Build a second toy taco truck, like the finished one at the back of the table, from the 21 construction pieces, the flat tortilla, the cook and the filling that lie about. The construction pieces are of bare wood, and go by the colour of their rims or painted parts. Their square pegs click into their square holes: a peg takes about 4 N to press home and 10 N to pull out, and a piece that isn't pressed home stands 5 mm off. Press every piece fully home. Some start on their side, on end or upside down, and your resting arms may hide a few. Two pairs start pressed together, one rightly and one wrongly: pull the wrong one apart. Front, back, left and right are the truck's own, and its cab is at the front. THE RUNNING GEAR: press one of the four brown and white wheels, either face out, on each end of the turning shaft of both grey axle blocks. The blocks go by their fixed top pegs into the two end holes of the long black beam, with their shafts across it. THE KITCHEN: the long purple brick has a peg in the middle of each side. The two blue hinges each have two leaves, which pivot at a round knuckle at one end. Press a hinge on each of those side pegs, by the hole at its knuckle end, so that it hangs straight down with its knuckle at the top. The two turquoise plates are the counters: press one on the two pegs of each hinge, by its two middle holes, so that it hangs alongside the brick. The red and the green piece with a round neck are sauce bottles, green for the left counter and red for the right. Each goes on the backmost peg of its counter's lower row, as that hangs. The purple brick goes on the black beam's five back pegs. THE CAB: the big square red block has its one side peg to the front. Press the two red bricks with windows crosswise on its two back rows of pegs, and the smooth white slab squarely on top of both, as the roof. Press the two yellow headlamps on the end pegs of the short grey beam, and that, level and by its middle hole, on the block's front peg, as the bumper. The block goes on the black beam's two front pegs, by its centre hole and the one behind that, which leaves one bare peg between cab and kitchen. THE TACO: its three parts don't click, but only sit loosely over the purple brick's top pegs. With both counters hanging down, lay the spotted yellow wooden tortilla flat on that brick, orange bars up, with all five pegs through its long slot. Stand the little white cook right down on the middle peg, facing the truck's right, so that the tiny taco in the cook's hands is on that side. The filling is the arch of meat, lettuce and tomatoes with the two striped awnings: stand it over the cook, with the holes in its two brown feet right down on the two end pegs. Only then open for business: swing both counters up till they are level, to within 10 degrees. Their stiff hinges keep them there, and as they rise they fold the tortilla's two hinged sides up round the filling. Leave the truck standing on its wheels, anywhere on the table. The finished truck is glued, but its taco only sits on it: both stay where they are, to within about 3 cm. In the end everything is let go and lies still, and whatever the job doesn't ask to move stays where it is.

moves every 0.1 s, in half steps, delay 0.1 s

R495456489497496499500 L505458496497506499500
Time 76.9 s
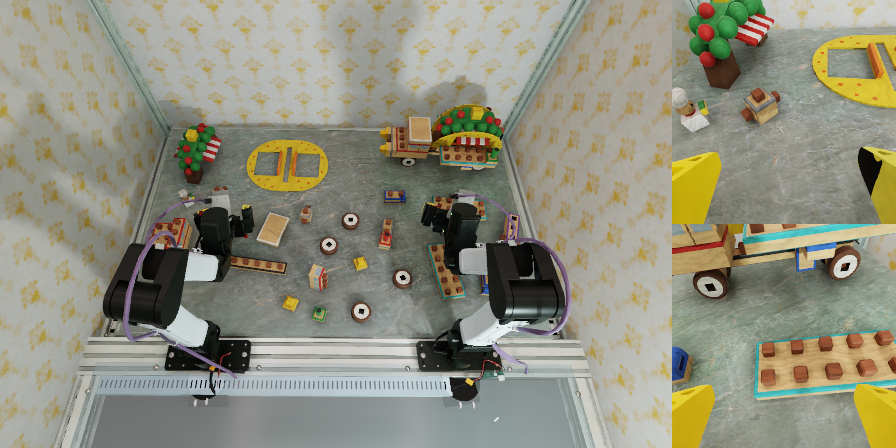C561 R583723387514548586598508480094 L427721386488543589599501513093

R489410479497490497500 L509414490494512500500
R484368472494480496500 L514372487491524499500
R481348475492470492500 L516352491487536499500
R482368467481462491500 L516380480473544503500
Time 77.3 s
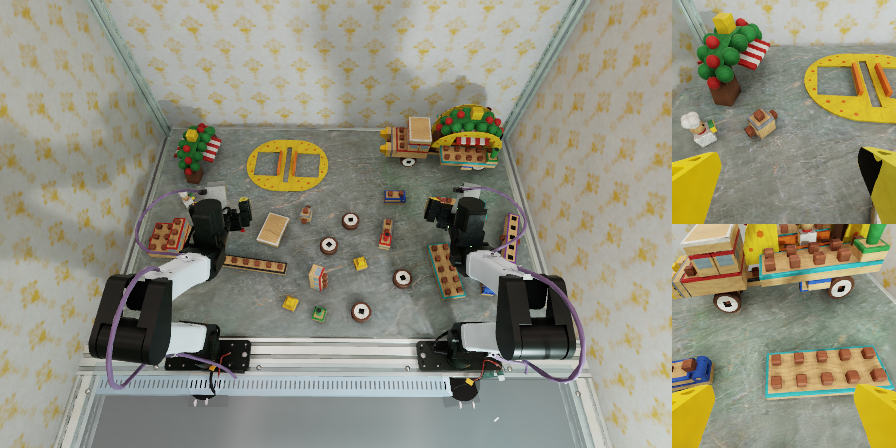C561 R582707385511546588598508484094 L428706386493541591600499508093

R480396452469458489500 L523412466460550504500
R475406446465456489500 L530422459456556503500
R470402443465454489500 L535414455458558503500
R475438452473464492500 L530442457470544502500
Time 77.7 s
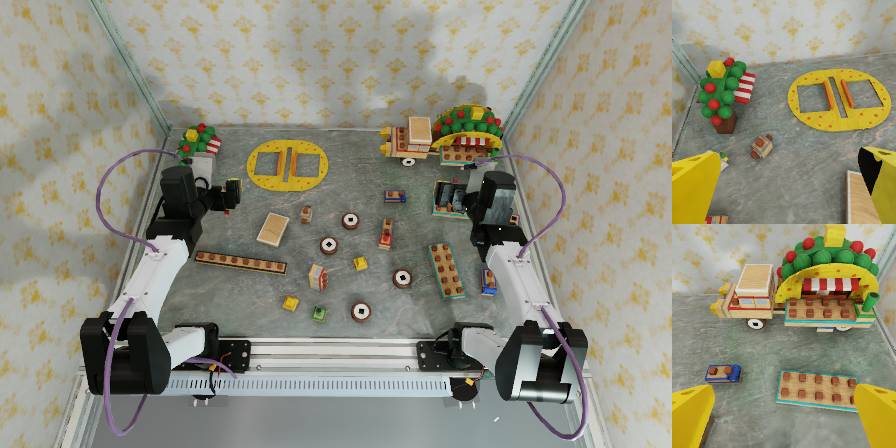C561 R580684382498550586600503500094 L428684386510550586599500488093

R481478460479476496500 L526486463476530499500
R486516467482484499500 L519530468478518499500
R492512477488490498500 L510524478485512500500
R496498486496494500500 L504508490494508500500
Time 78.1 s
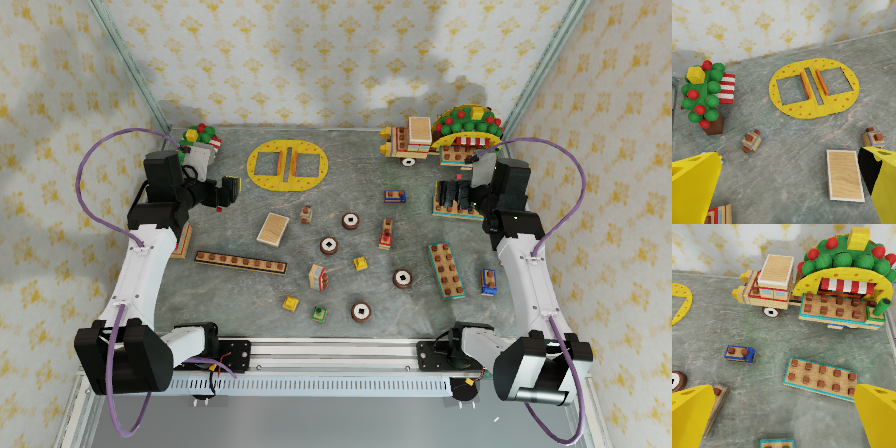C561 R578679378490558581599501511094 L431679382521558579597498475093

R499492492 L502502495496506500500
R498486496 L501496497
R500482500 L500494500
R501482502506500500500 L501488502
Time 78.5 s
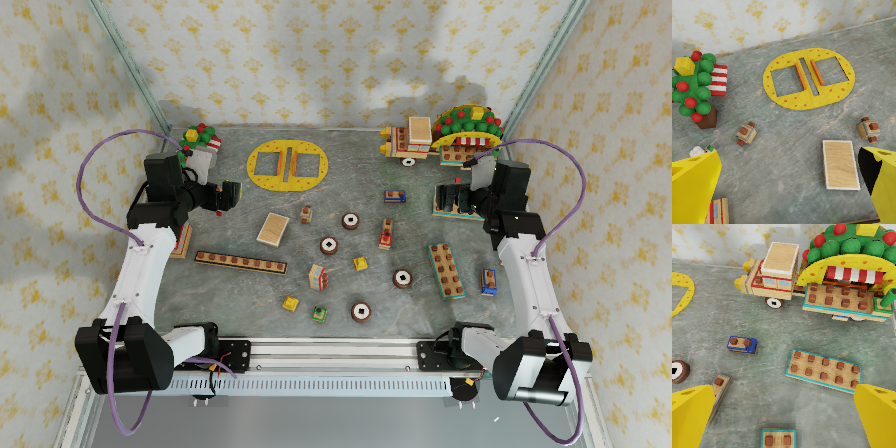C561 R577680377488561578599502513094 L431681381523561576596497473093

R501484502 L500486504
R501490502 L499490503
R501494502 L499494503
R502496504
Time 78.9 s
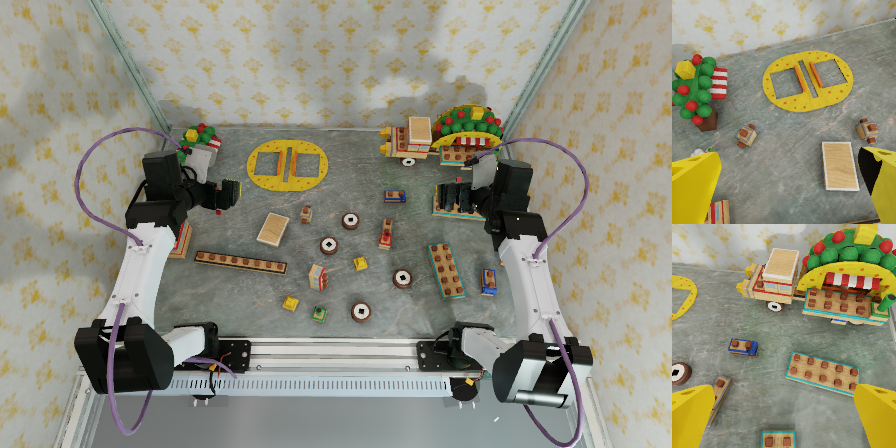C561 R577679376488560579599501513094 L432680381524560576596497472093

R502498504
R502498504
R502498504
R502498504
R501498502
R502498504
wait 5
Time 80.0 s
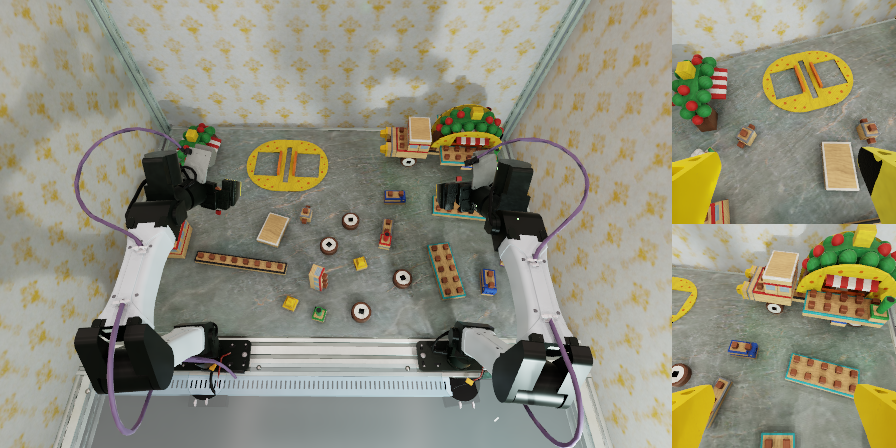C561 R577678377488559580599501513094 L432680381524560576596497472093

hold
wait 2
R499510481483498496500 L499506481487500505500
R498518460467498494500 L497514462472500510500
R497526442453498492500 L496522445459502515500
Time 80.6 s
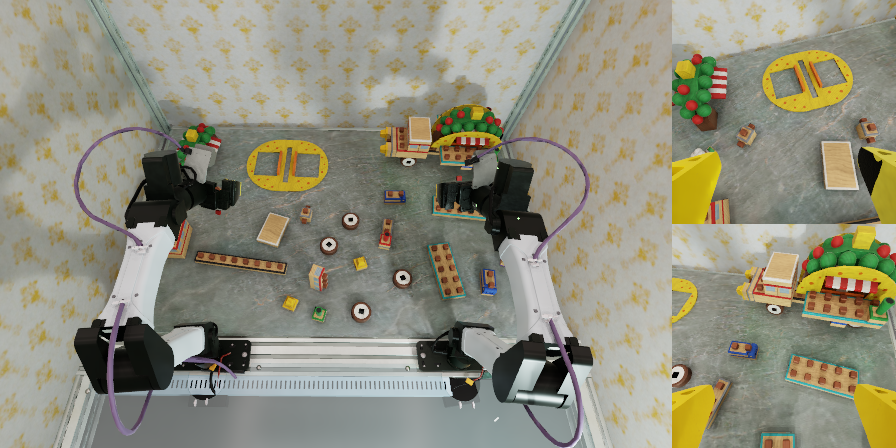C561 R577677377488559580599501513094 L431679380524561575596497472093

R494546429440496491500 L495538432447502518500
R494564418430494488500 L494554420439504519500
R492572410425494488500 L496560413435504521500
R490568404425492488500 L498558408435506521500
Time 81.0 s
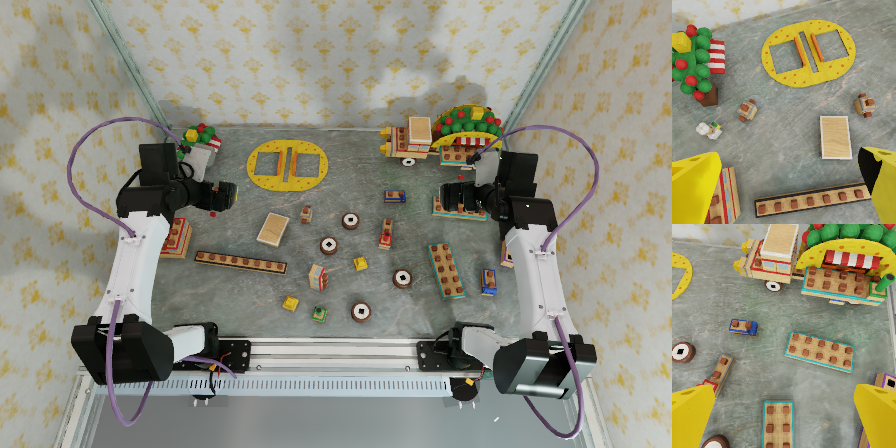C561 R578677371491573568599501513094 L430679375520575563596498473093

R490562400427492487500 L497554406435506521500
R493552416441494490500 L496542424449506517500
R494546418444494491500 L494540424452504516500
R495542422447494492500 L496536428455506517500
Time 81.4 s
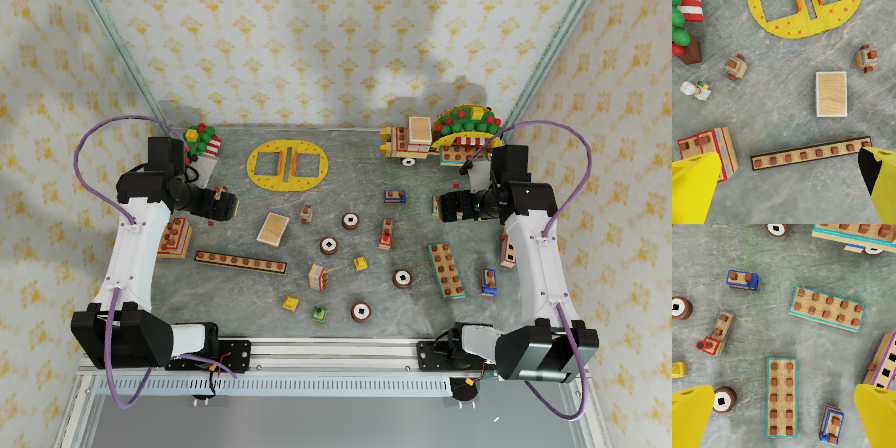C561 R577682363493587548599501514094 L430683366515589543596497472093

R495538426449494491500 L498532429457506516500
R495532437457494492500 L497526442464506513500
R494530440460494493500 L496522445468504511500
R495526441463494494500 L496520450470504511500
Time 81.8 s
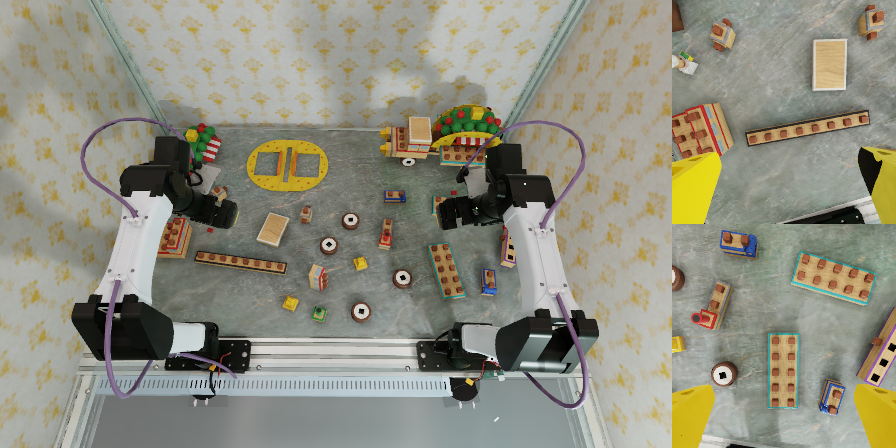C561 R577685358494594535599500515094 L430686361512594531596497471093

R496524443463494494500 L499518451470506511500
R496524443463494494500 L499520451470506511500
R496524443463494494500 L498520449470506511500
R496522443463494494500 L498518449470506511500
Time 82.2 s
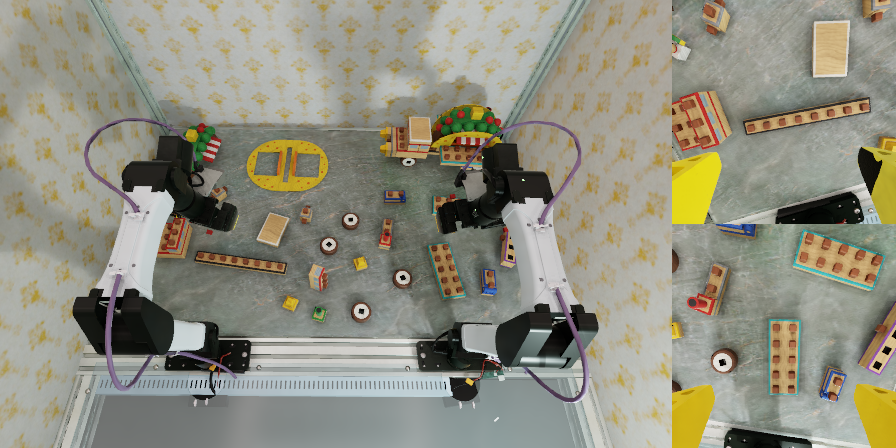C561 R577686355495596528599500515094 L429687359510597524596497471093

R495520448465494495500 L498514455474506511500
R495516452470494495500 L498512460478506509500
R495514457474496496500 L500510463482504508500
R496514460477496497500 L499510466483504507500
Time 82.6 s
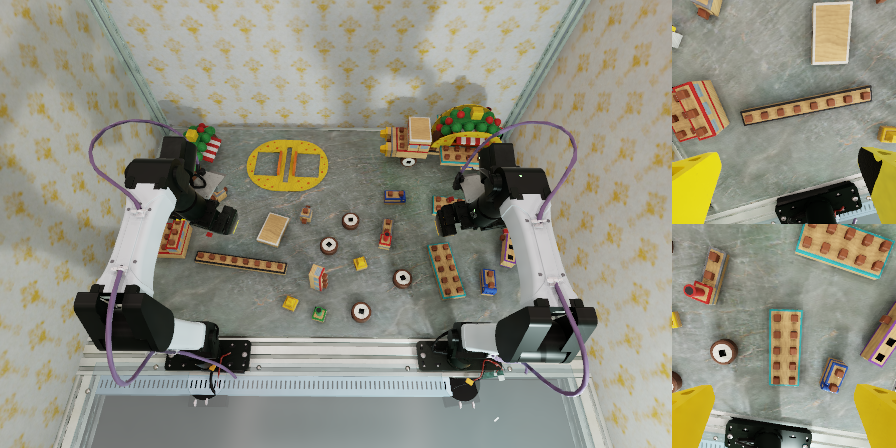C561 R576687353496597522599500516094 L429688356508598518596497471093

R497514462477496497500 L500510470483504507500
R497512462477496497500 L500508470485504506500
R499510466480496498500 L499508472487502505500
R498508470484498498500 L498506479491502504500
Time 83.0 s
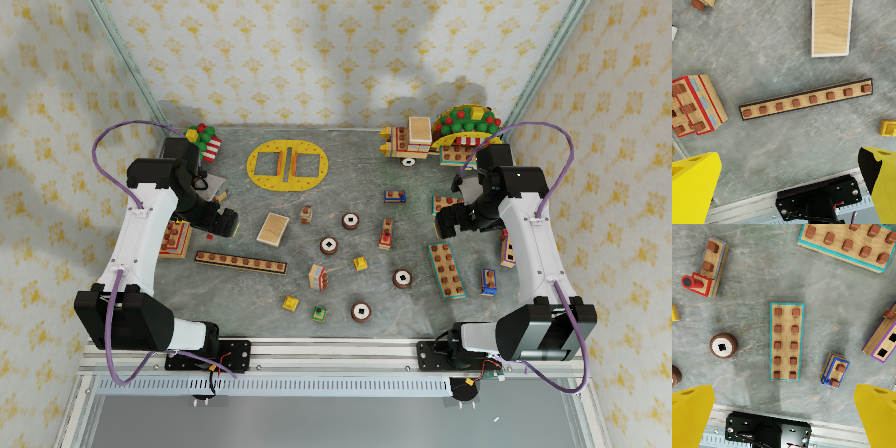C561 R576688352497598518599500517094 L429688354507599515595498470093

R499506477488498498500 L497504488492500501500
R500504485493498499500 L500502494
R501502493
R500502496
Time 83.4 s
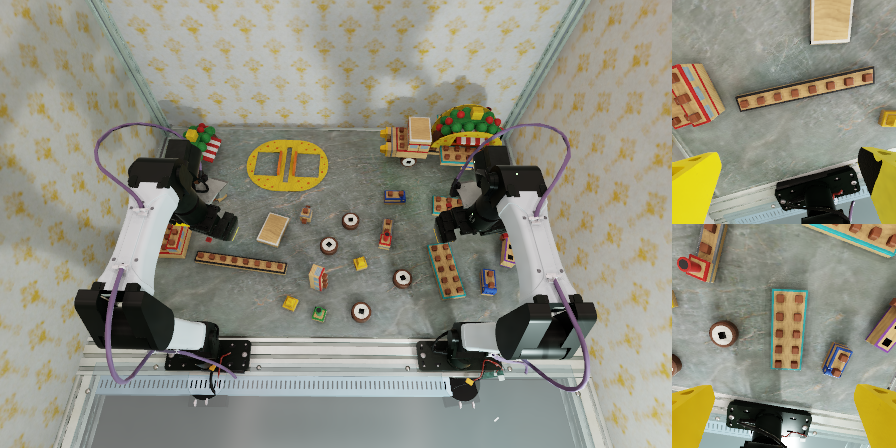C561 R576689349497599513598500518094 L429689352506599510595498470093

hold
hold
hold
hold
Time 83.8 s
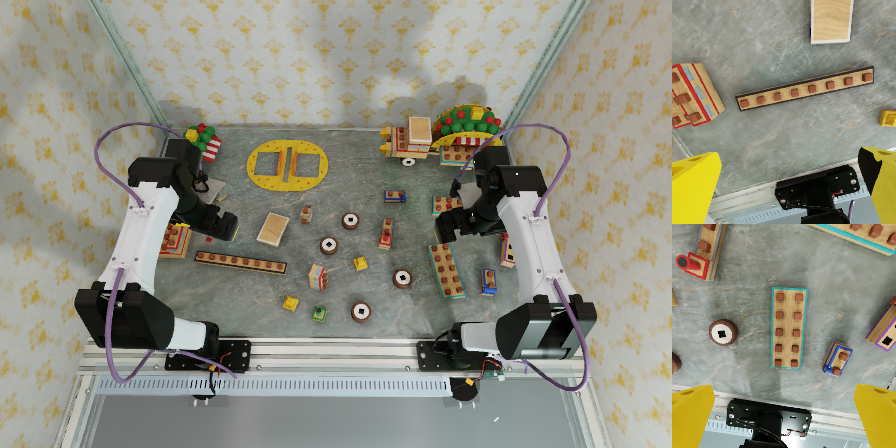C561 R576689349497599512598500518094 L429689352506599510595498470093

hold
R470504502503492501500 L530504505504490500500
R440506502503482503500 L558508508506478500500
R424510504506478504500 L574510510508470499500
R420512506506482504500 L576514516510460498500
R419514508509486505500 L574518521513452499500
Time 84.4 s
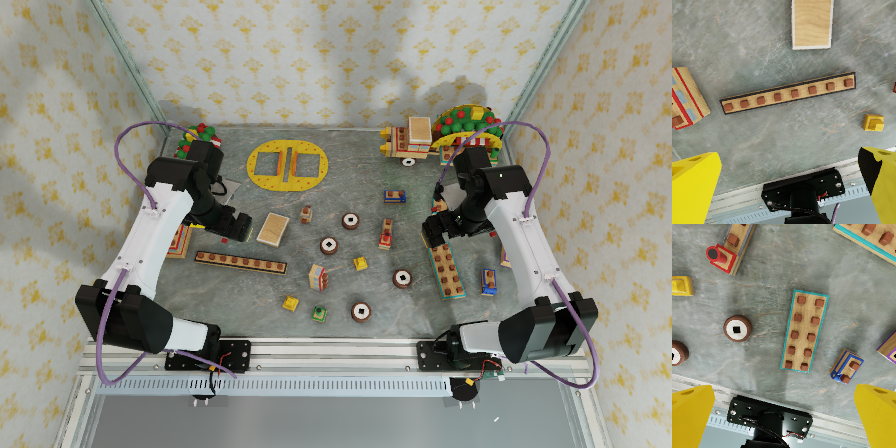C561 R567689348496599511595500531094 L439689351505599511596498472093

R419512515509486507500 L573522523513452499500
R418516522511488506500 L574522525513448499500
R414518523511486506500 L574522527514446498500
R415516525511486506500 L573518528515448500500
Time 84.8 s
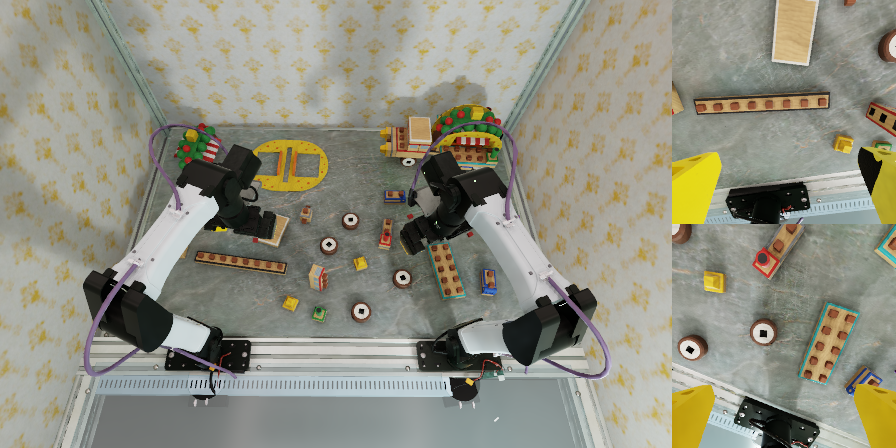C561 R554690346493599512590501544094 L452691352502599514599500488093

R413514526511486506500 L577512533519448499500
R414512528512488508500 L578506535520448496500
R414508528513488510500 L574504536522452495500
R436500529515494509500 L550502531517460495500
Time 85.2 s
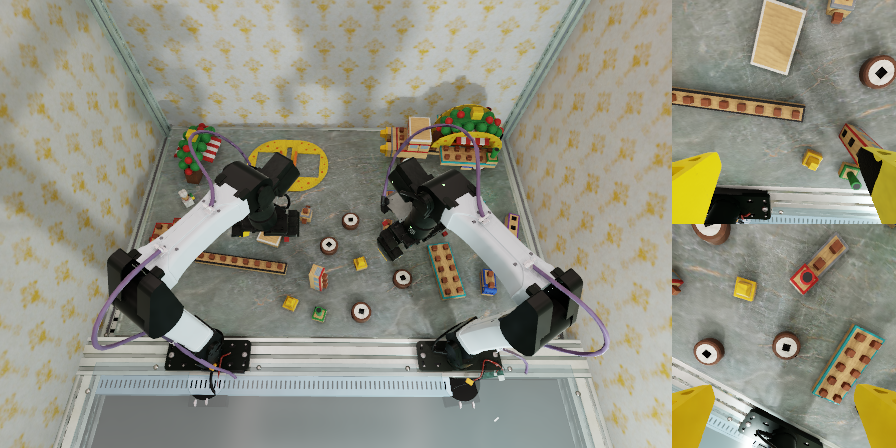C561 R541693346491599511583501556094 L464694353497599516600502505093

R443494530515496511500 L524498527516470496500
R448492531515496511500 L508496523514478496500
R445492530513496510500 L504494520512486497500
R449494528513496510500 L506494519512490497500
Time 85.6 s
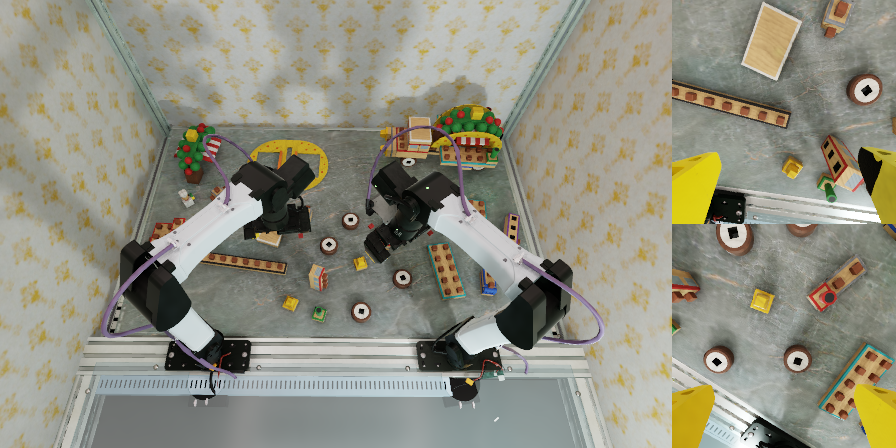C561 R534694347489599513579501561094 L468695354495598519599501517093

R455494528511498511500 L506496519510492498500
R461492525511500511500 L505496517510494498500
R463492526510500509500 L506496515508496499500
R463492525510500509500 L505498511506498500500
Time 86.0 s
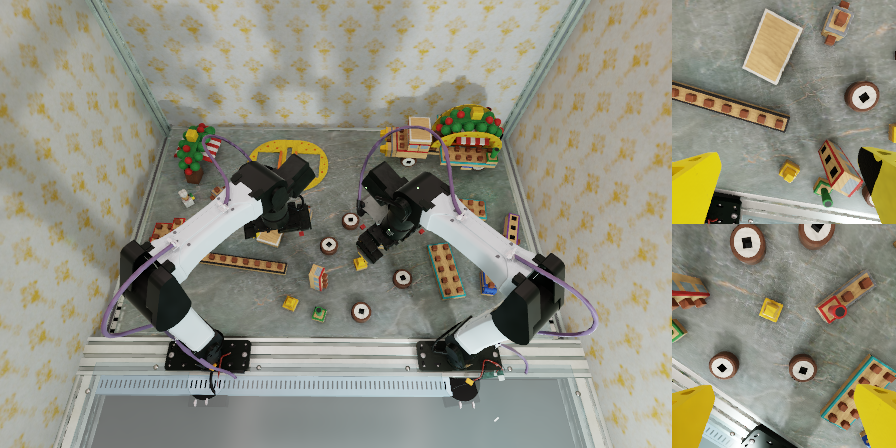C561 R529695347488598513577500564094 L469694356495598521598501520093

R463494525510500509500 L502500506
R466494523510500509500 L502502504
R471492523510502509500
R477492523510504509500
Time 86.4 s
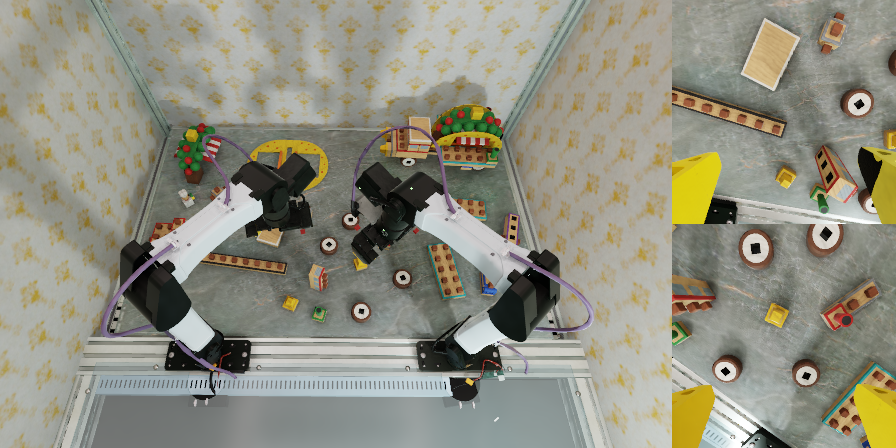C561 R527695347488598513575500566094 L469694357495597524598500521093

R480490524510504509500
R482490523508506509500
R481492521508504509500
R482492519508504508500
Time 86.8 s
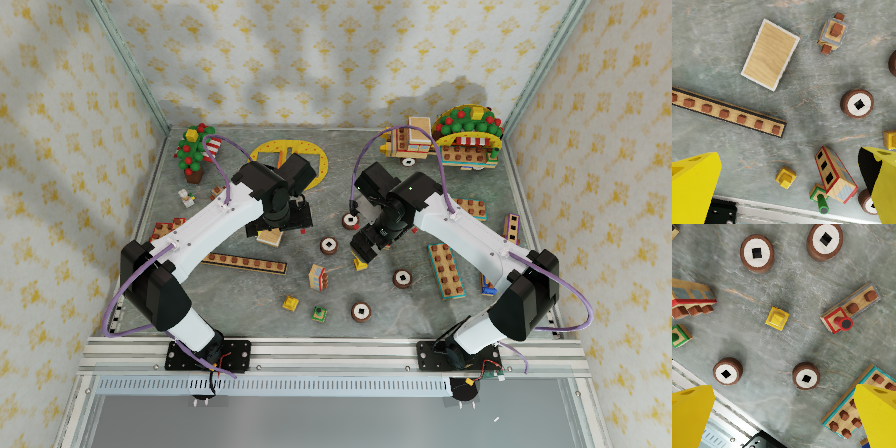C561 R526695348487598515575500566094 L469694357495597524598500521093

R488496514504504505500
R492498508
hold
hold
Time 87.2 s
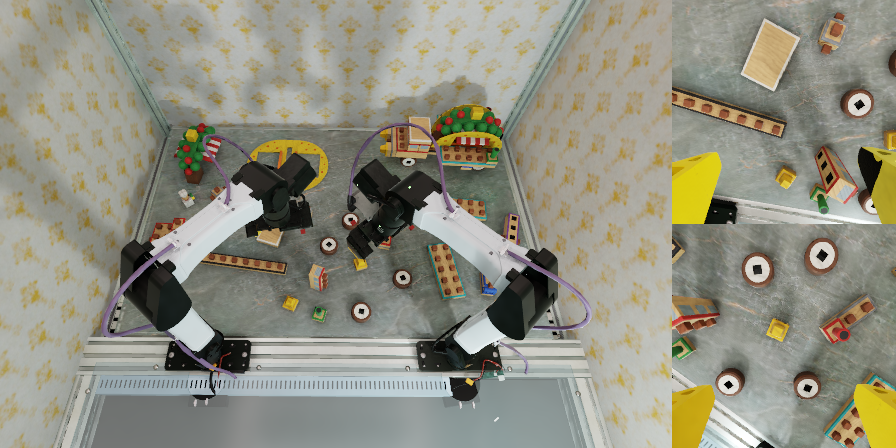C561 R524694350484597518576501565094 L469694357495597524598500521093

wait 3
L472504501497484499500
L446508506497470499500
L422512507497458499500
L408510509500448500500
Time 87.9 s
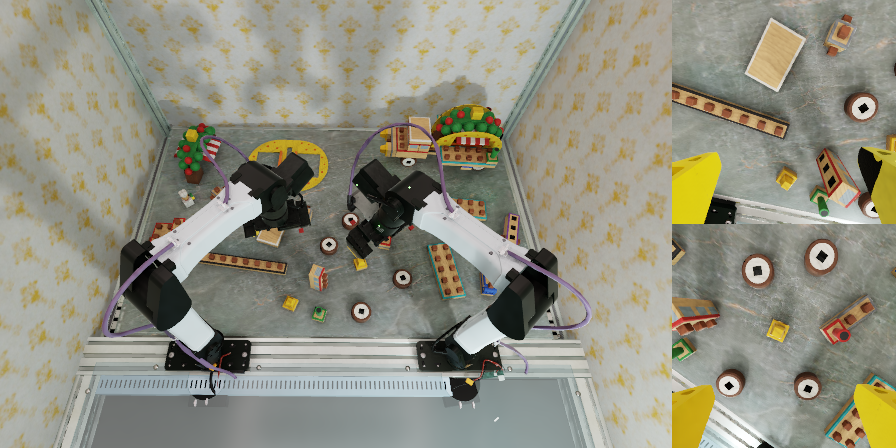C561 R524694351484597518576501565094 L466696358493597522596501526093

L408502509504448498500
L410494508507446497500
L408494509507446497500
L406498509507446497500
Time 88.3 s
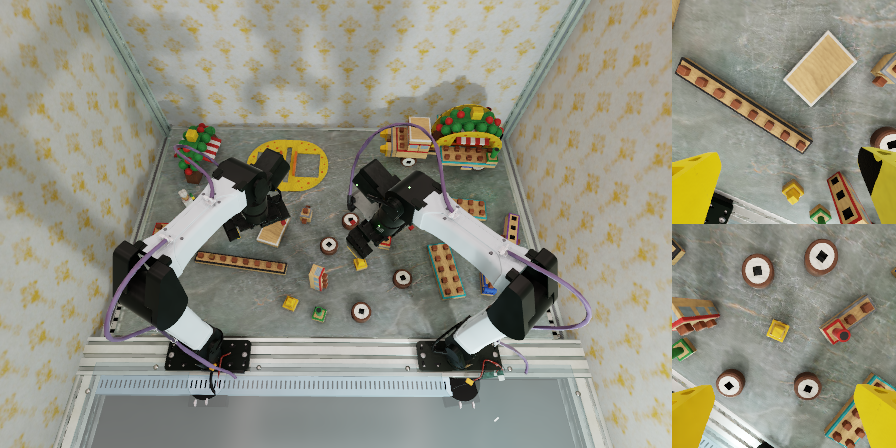C561 R524694351484597518576501565094 L453698360487598518587502550093

L408500509508446499500
L410500508506448500500
L410498508506448500500
L410498508506448500500
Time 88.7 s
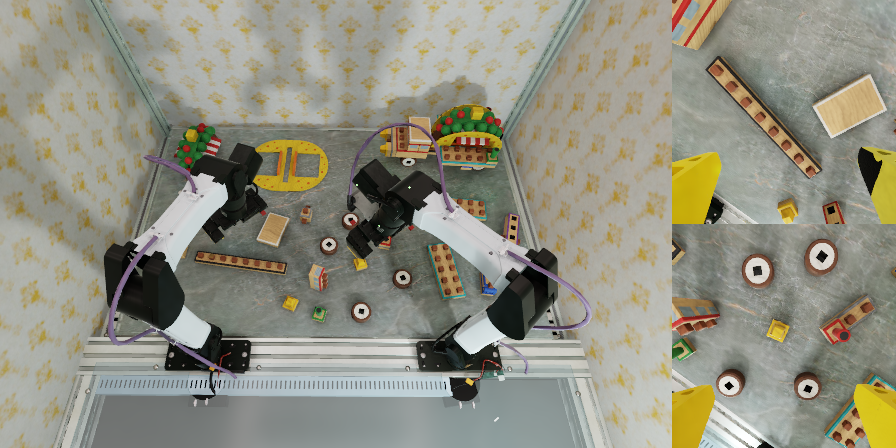C561 R524694351484597518576501565094 L440700363483598515571502571093

L409502506506448500500
L411506505504448500500
L411508505503448501500
L412512507501448502500
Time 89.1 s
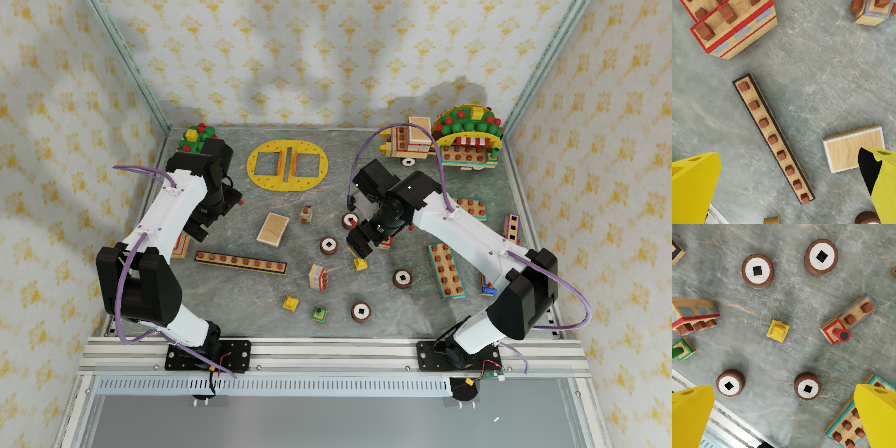C561 R524694351484597518576501565094 L426700365480597512550499587093

L440510506501462502500
L445506508503464501500
L448498511505468502500
L442498512505466502500
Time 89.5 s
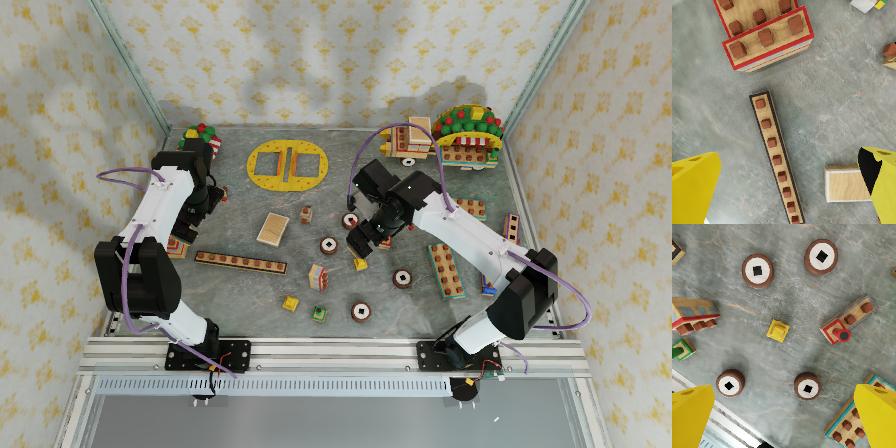C561 R524694351484597518576501565094 L416703365478597506532501595093

L456496510505474502500
L463494509505478502500
L467492510503480503500
L465492509503478503500
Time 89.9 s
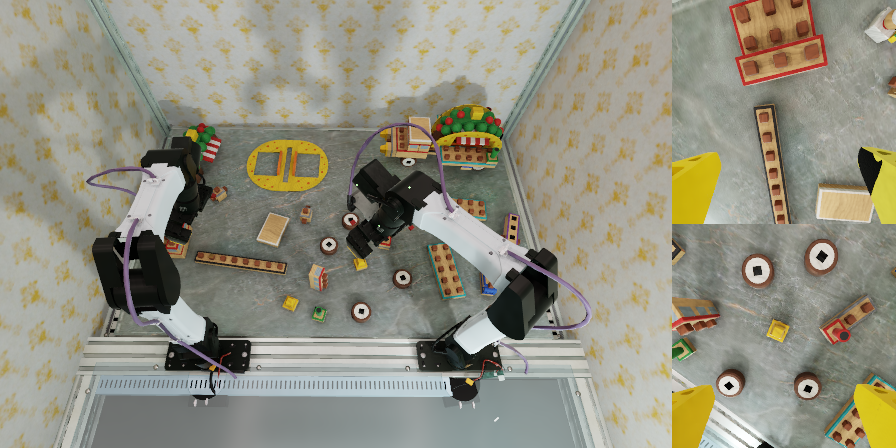C561 R524694351484597518576501565094 L411704366477597504521501598093

L466494506503480501500
L468494502503482501500
L468494502503482501500
L471494504503482501500
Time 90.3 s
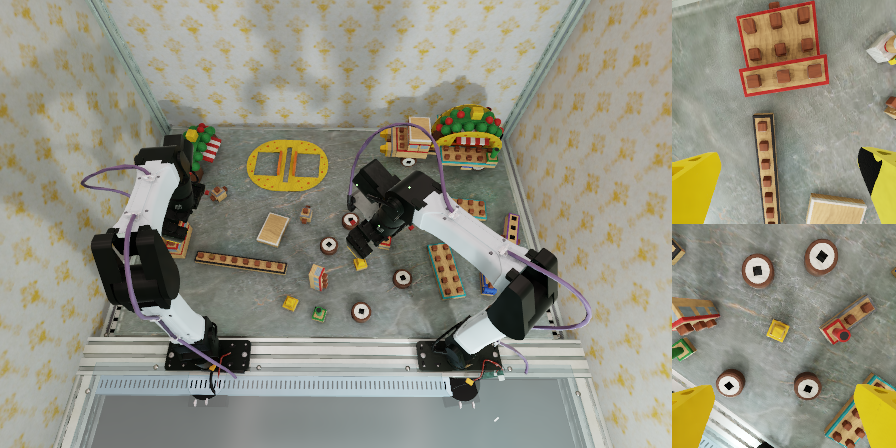C561 R524694351484597518576501565094 L407704368477597503514500599093

L473494503501484502500
L479494502501488502500
L484492498501490502500
L486492497501492502500
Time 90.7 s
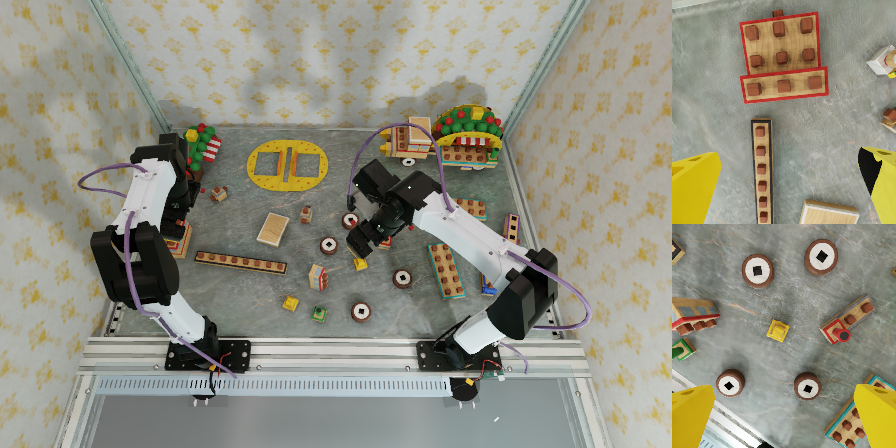C561 R524694351484597518576501565094 L405704368477597502509500600093

L486492497501492502500
L488492497501494502500
L488492497501494502500
L490494496
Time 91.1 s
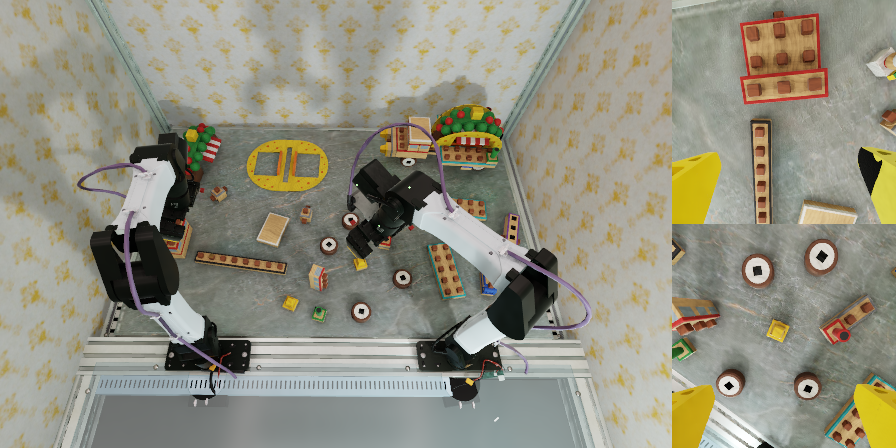C561 R524694351484597518576501565094 L404704369477597502508500600093

L494494496
L498496494
L500498494
L500500494
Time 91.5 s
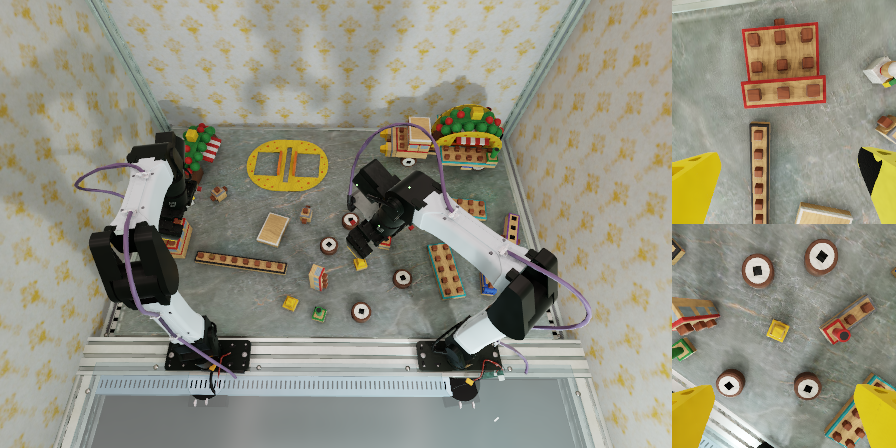C561 R524694351484597518576501565094 L403703369476597503506499600093

L500500494
L501500493
L502500495
hold
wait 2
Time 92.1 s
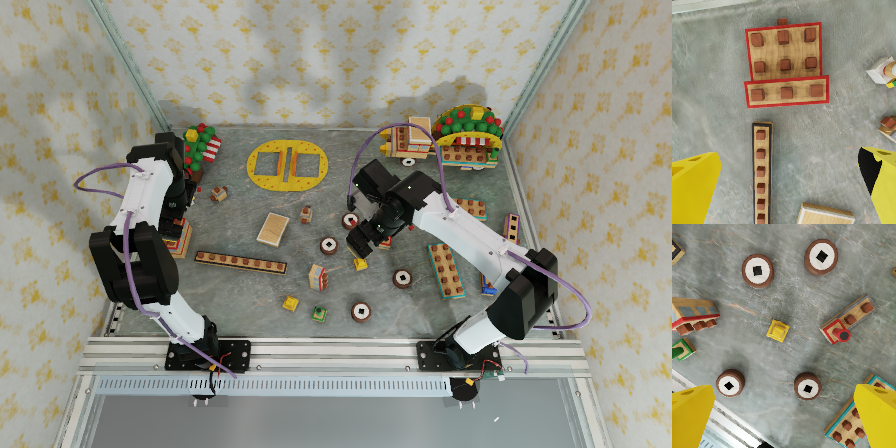C561 R524694351484597518576501565094 L403703368476597502506500600093

hold
R526500504500516500500
R550500509500532500500
R571500513500546500500
R589500515500554500500
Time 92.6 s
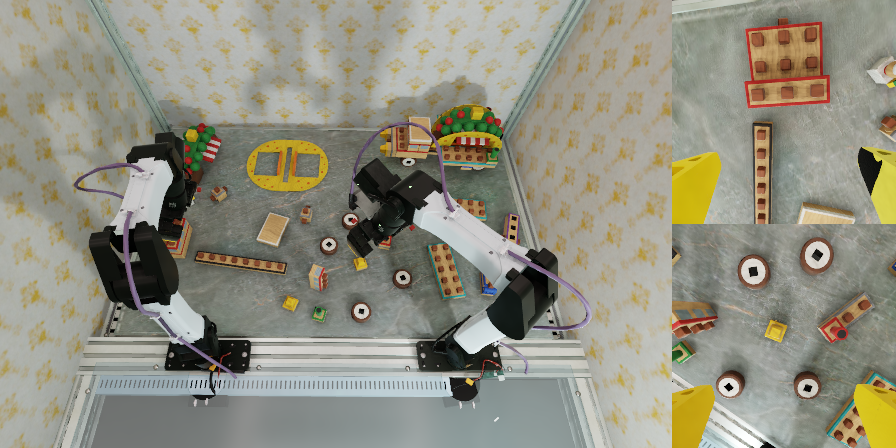C561 R526694352485597518580501560094 L403703368476597502506500600093

R593496510503558501500
R592496507503558501500
R591500505500558500500
R591502505499560498500
